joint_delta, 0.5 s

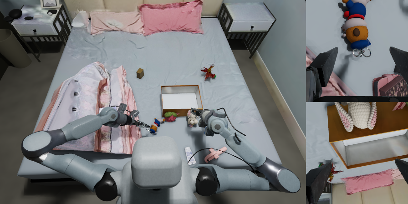R joints -110 4 95 137 -33 33 -65, 439 -297 190, 71 5 -71, 6 99 14, 90. L joints 108 32 -68 -121 -139 37 0, 375 56 102, 9 -65 -75, -48 -69 54, 73. Camera -92 5 1153, 53 -1 -85, -4 -100 -2

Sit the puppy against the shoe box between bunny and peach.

R511614514478412602581501 L466546564502502465542499
